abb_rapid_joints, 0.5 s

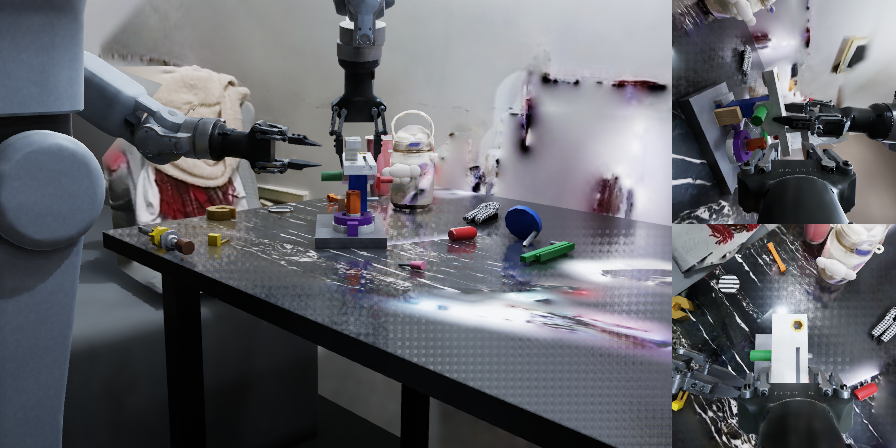R joints 44 84 -117 78 120 -33 -9, 564 -26 127, 16 20 -97, 79 -61 0, 54. L joints 33 -37 51 -94 -132 -1 26, 492 0 145, 57 -81 -9, -7 -16 98, 33. Camera -278 -1018 304, 61 76 -22, 78 -62 0
T_ROB_R: MoveAbsJ [44.1,83.7,-116.5,78.3,119.6,-33.1,-8.8], vmax, fine, tool0;
T_ROB_R: g_MoveTo 54.0;
T_ROB_L: MoveAbsJ [32.5,-37.1,51.3,-93.9,-132.4,-1.1,26.3], vmax, fine, tool0;
T_ROB_L: g_MoveTo 33.4;

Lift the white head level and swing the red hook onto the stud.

T_ROB_R: g_MoveTo 13.5;
T_ROB_L: MoveAbsJ [35.9,-41.6,50.7,-88.7,-136.0,-0.4,32.3], vmax, fine, tool0;
T_ROB_L: g_MoveTo 34.4;
